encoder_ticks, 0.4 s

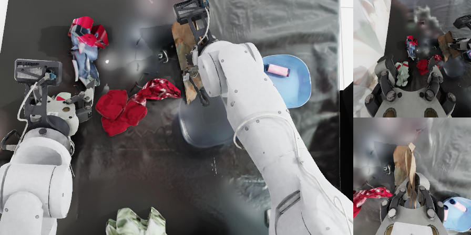R joints -21 -92 26 -27 -36 5 45, 639 -41 38, 47 20 -86, 38 -92 0, 10. L joints 81 -87 -80 -123 93 11 -65, 490 202 219, 84 2 -55, 2 -100 0, 83. Camera 224 -12 1129, 23 1 -97, 6 -100 0
1813,1006,2338,1739,1640,2110,2555,10,2974,1054,1138,653,3101,2172,1311,83

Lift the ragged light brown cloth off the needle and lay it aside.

1814,1002,2336,1744,1642,2109,2555,0,2974,1054,1138,653,3101,2172,1311,84
